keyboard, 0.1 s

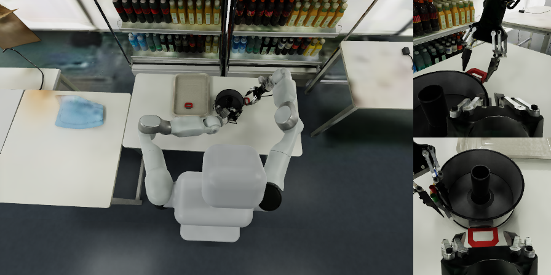R 258 1229 685, -51 86 -3, -5 0 100, 72. L 215 1220 609, 67 50 55, 64 -1 -77, 20. Camera 1303, -1 95 32, 100 1 0

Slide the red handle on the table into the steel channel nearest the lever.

R> d1 r8 s2 L> a2 r7 s2
